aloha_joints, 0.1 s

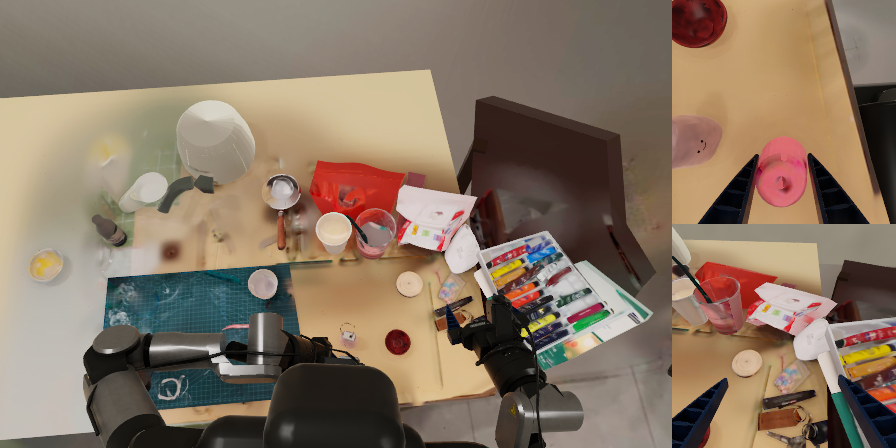R joints 18 -22 -33 -143 122 -70 71, 345 -309 176, 80 23 -56, 27 -96 0, 101. L joints -47 45 -68 -126 -126 -61 -82, 209 -22 27, -2 -51 -86, -100 4 0, 42. Camera 66 -34 1246, 39 2 -92, 5 -100 0
[-0.816, 0.782, -1.186, -2.196, -2.206, -1.066, -1.434, 0.41, 0.315, -0.378, -0.573, -2.497, 2.135, -1.219, 1.239, 1.00]

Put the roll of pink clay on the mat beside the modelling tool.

[-0.817, 0.782, -1.187, -2.197, -2.208, -1.069, -1.439, 0.31, 0.315, -0.378, -0.573, -2.497, 2.135, -1.219, 1.239, 1.00]
